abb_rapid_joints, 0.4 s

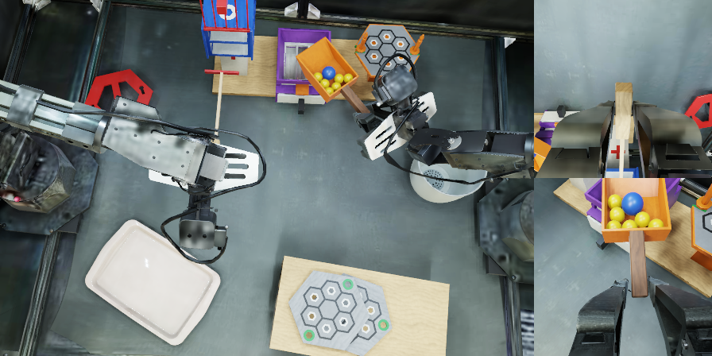R joints -12 -10 50 -84 25 108, 167 -125 109, 55 54 -64, 69 -73 -3, 15. L joints -9 0 10 16 84 74, 14 124 189, 28 2 -96, -7 100 0, 13. Camera -225 24 916, 29 2 -96, 10 -99 1
T_ROB_R: MoveAbsJ [-12.2,-9.6,50.4,-83.7,24.8,108.2], vmax, fine, tool0;
T_ROB_R: g_MoveTo 15.0;
T_ROB_L: MoveAbsJ [-8.9,-0.2,10.0,16.1,83.8,74.3], vmax, fine, tool0;
T_ROB_L: g_MoveTo 13.2;

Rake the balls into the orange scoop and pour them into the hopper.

T_ROB_R: MoveAbsJ [-12.1,-9.4,50.8,-84.5,25.1,107.9], vmax, fine, tool0;
T_ROB_R: g_MoveTo 0.0;
T_ROB_L: g_MoveTo 0.0;
